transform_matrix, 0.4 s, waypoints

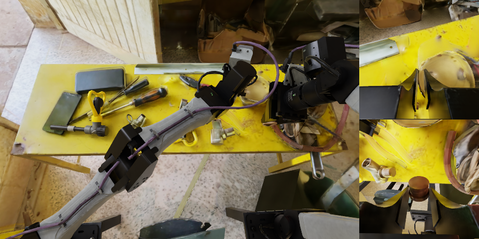R 292 -298 113, 25 11 -96, -12 -98 -14, 39. L 469 -252 55, 77 -52 -39, -45 -86 25, 11. Camera 96 -5 613, 38 -4 -92, -5 -100 3
right matrix: 0.962 -0.117 0.247 0.292 -0.148 -0.983 0.109 -0.298 0.230 -0.141 -0.963 0.113; gripper: 0.039
left matrix: 0.459 -0.452 0.765 0.469 0.016 -0.857 -0.515 -0.252 0.888 0.248 -0.386 0.055; gripper: 0.011

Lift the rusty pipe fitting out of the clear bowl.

right matrix: 0.964 -0.084 0.252 0.269 -0.114 -0.988 0.104 -0.283 0.240 -0.129 -0.962 0.057; gripper: 0.000
left matrix: 0.459 -0.452 0.765 0.468 0.013 -0.857 -0.515 -0.251 0.888 0.247 -0.388 0.055; gripper: 0.000
